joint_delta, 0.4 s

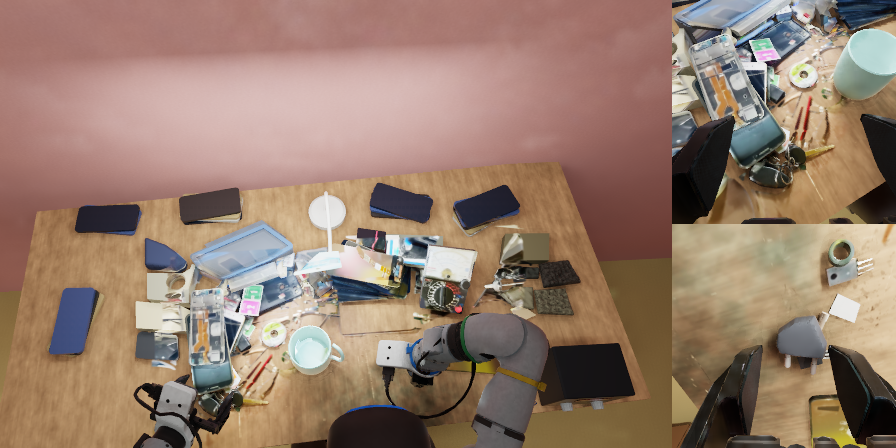R joints -104 -47 124 -21 92 38 -3, 199 -120 24, -1 3 -100, 97 -23 -1, 43. L joints 21 41 72 -49 -14 75 -83, 164 269 176, 75 -33 -57, -39 -92 3, 82. Camera 35 49 1030, 45 -2 -89, -6 -100 -1

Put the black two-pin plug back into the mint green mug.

R507503503505488495499457
